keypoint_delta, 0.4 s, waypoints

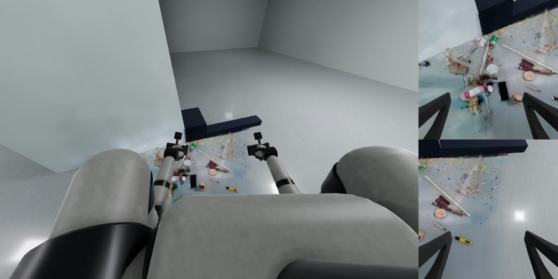R 323 632 522, 11 69 72, 98 -19 3, 89. L -214 626 521, -10 68 73, 98 18 -3, 89. Base. Camera 1400, 0 72 69, 100 0 0

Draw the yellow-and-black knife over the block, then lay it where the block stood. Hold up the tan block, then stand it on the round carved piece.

R500500500504499500496501500 L500500500496499501504500500 B520502499
